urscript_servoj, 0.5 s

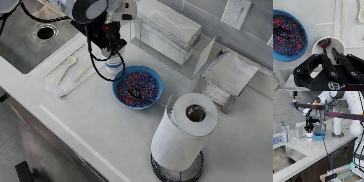R joints 8 31 7 -98 -5 130 2, 654 156 105, 0 -1 -100, -25 97 -1, 23. Camera 417 -410 825, 27 44 -85, 86 -51 1
servoj([0.1312, 0.5383, 0.1175, -1.7149, -0.0824, 2.2722, 0.0301])
rq_move(189)

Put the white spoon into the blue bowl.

servoj([0.1694, 0.2701, 0.2164, -2.0358, -0.0808, 2.3255, -0.0795])
rq_move(152)
